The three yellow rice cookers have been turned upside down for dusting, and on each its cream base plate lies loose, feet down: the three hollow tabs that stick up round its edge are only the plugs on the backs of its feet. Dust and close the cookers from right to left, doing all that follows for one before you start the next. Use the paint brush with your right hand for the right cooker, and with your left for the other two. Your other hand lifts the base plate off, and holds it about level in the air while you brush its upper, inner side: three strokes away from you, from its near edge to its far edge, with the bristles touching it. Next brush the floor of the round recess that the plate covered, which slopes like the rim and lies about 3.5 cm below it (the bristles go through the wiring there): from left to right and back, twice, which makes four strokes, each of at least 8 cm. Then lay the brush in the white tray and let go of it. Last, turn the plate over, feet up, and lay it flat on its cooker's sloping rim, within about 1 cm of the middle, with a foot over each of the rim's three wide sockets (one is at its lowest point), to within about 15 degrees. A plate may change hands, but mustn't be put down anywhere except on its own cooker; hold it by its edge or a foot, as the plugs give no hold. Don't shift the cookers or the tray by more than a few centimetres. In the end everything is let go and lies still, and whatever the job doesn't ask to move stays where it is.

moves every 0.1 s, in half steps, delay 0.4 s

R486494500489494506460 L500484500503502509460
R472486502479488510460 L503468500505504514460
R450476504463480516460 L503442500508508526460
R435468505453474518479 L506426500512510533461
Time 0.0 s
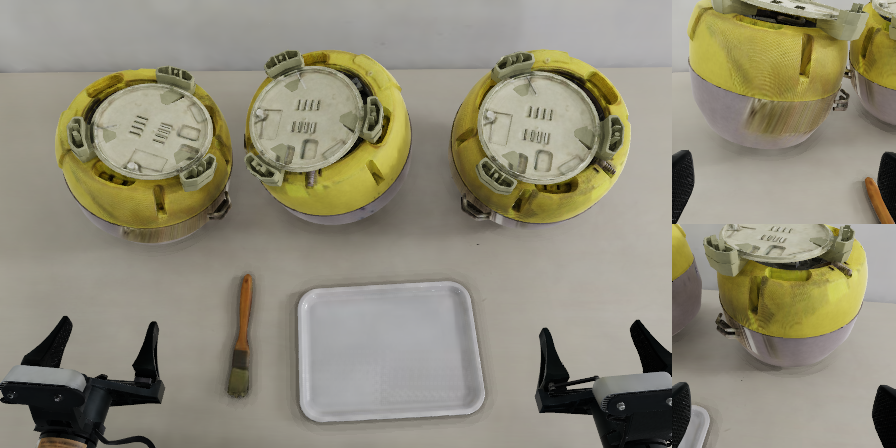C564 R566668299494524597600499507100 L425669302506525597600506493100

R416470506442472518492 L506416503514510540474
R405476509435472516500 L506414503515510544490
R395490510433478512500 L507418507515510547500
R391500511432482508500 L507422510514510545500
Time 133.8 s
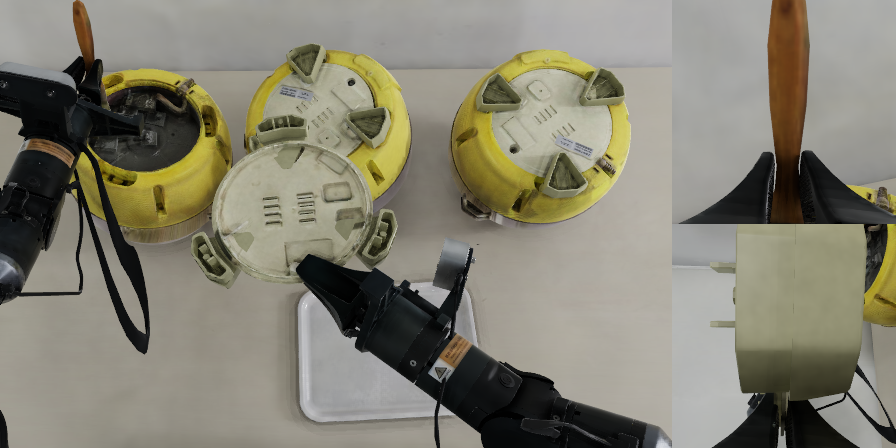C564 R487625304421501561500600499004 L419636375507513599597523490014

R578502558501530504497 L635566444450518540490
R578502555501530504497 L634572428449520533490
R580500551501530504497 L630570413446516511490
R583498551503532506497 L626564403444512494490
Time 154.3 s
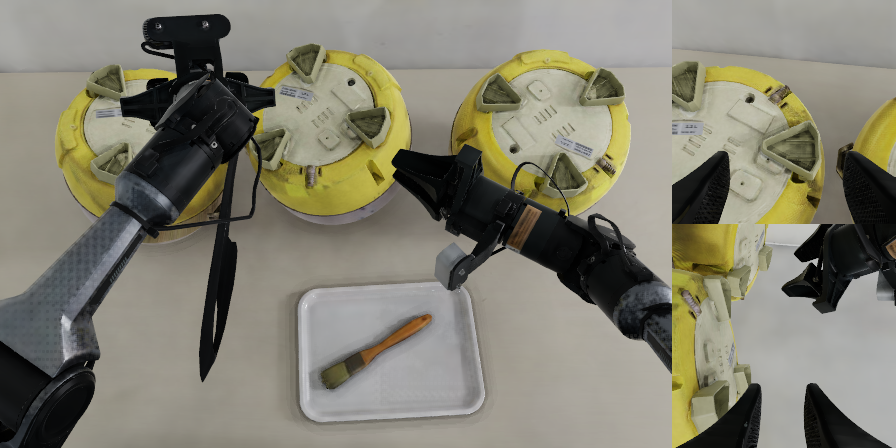C564 R511642340416505555493400499024 L451643366470568567595522521061

hold
hold
hold
hold
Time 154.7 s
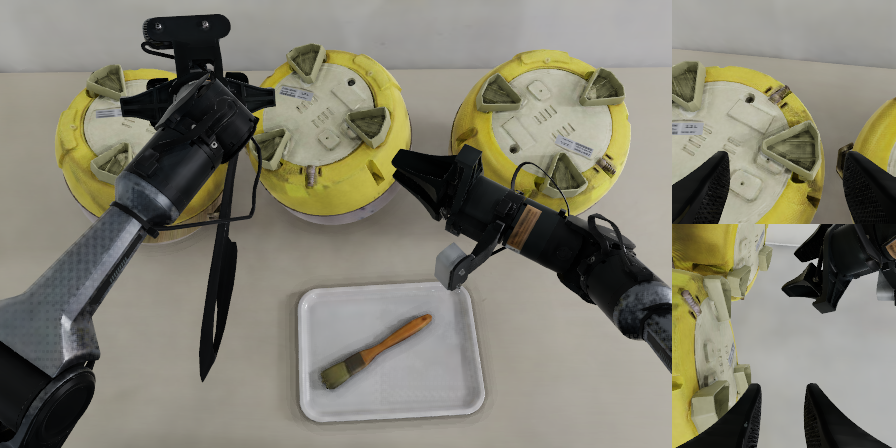C564 R511642340416505555493400499024 L451643366470568567595522521061

done
